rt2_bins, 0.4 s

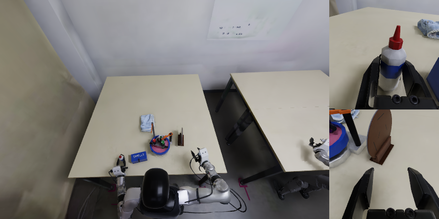R 287 -247 134, 86 35 -36, 37 -93 -1, 48. L 258 307 48, 98 19 -2, 19 -98 0, 32. Camera -65 -41 1072, 62 1 -79, 0 -100 -2

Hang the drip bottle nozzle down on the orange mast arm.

0 128 128 128 128 128 128 101 135 127 157 198 136 114 255
